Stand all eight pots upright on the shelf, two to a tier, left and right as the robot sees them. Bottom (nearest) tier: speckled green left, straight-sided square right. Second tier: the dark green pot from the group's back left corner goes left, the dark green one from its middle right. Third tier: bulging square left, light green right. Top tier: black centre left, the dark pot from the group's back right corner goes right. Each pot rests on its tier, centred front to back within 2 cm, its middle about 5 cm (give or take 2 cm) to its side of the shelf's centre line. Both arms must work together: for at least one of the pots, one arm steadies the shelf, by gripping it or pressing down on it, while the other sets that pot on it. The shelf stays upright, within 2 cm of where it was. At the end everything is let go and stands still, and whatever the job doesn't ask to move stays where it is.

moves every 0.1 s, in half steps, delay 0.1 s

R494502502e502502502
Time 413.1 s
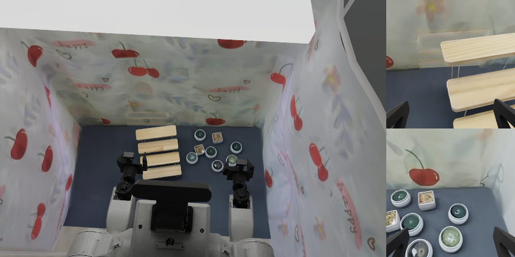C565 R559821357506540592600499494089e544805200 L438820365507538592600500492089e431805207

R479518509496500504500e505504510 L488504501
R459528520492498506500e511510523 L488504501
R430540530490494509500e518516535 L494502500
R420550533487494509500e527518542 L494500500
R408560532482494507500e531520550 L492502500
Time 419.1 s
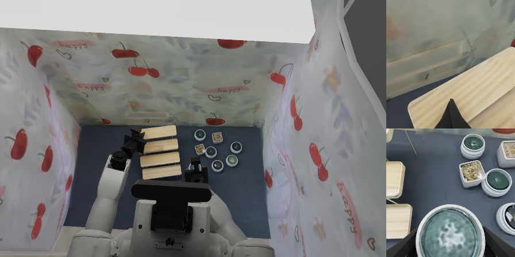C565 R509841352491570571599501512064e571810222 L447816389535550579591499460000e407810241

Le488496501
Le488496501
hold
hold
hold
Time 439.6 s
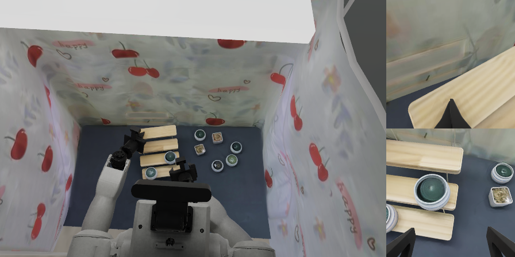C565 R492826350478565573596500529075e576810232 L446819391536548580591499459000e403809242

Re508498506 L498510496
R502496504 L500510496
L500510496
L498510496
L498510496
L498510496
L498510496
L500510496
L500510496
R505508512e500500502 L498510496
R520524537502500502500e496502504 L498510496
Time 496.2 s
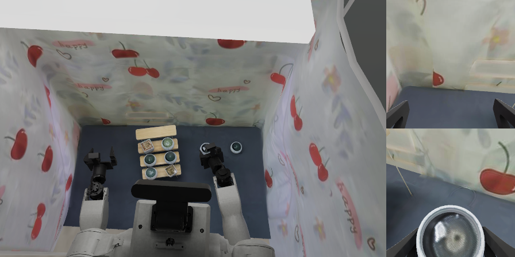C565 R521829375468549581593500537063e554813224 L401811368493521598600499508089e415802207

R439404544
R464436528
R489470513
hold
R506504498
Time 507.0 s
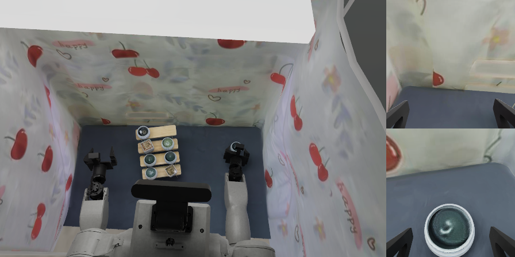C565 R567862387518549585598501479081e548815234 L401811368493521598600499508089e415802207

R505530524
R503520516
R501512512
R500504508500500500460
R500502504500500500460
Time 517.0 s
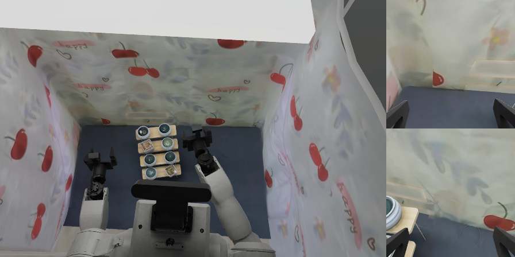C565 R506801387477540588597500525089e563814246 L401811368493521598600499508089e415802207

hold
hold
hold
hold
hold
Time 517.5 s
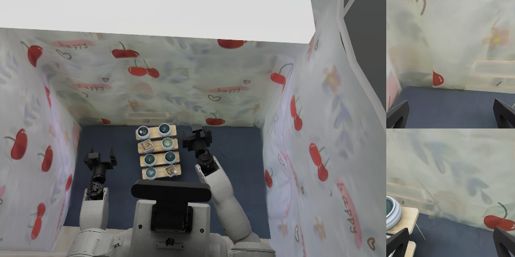C565 R506801387477540588597500525089e563814246 L401811368493521598600499508089e415802207

hold
hold
hold
hold
hold
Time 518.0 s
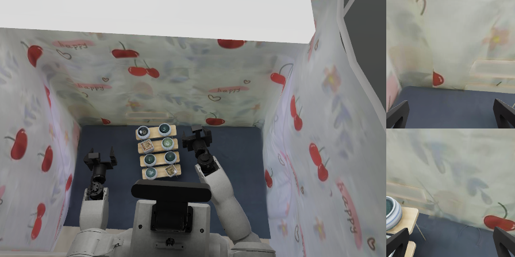C565 R506801387477540588597500525089e563814246 L401811368493521598600499508089e415802207

hold
hold
hold
hold
hold
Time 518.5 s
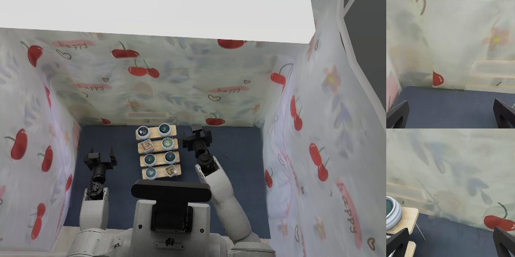C565 R506801387477540588597500525089e563814246 L401811368493521598600499508089e415802207

done
